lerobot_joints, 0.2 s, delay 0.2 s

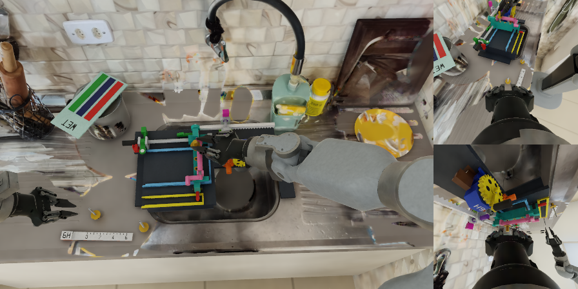R joints -117 -65 49 102 -65 -20 18, 569 -26 153, 42 75 -51, -87 49 0, 27. L joints -97 -21 151 -106 -58 20 51, 414 302 97, 18 -46 -87, -94 -34 -1, 22. Camera 126 -62 952, 48 -2 -88, -4 -100 0
{"right_j1.pos": -117.2, "right_j2.pos": -65.4, "right_j3.pos": 49.0, "right_j4.pos": 101.9, "right_j5.pos": -64.9, "right_j6.pos": -20.2, "right_j7.pos": 18.4, "right_grip.pos": 27, "left_j1.pos": -96.6, "left_j2.pos": -20.5, "left_j3.pos": 150.8, "left_j4.pos": -106.1, "left_j5.pos": -58.3, "left_j6.pos": 19.9, "left_j7.pos": 50.9, "left_grip.pos": 21}

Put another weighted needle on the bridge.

{"right_j1.pos": -113.3, "right_j2.pos": -62.5, "right_j3.pos": 46.6, "right_j4.pos": 104.3, "right_j5.pos": -66.0, "right_j6.pos": -19.8, "right_j7.pos": 20.3, "right_grip.pos": 28, "left_j1.pos": -85.8, "left_j2.pos": -19.6, "left_j3.pos": 143.7, "left_j4.pos": -106.6, "left_j5.pos": -58.5, "left_j6.pos": 19.3, "left_j7.pos": 45.4, "left_grip.pos": 21}
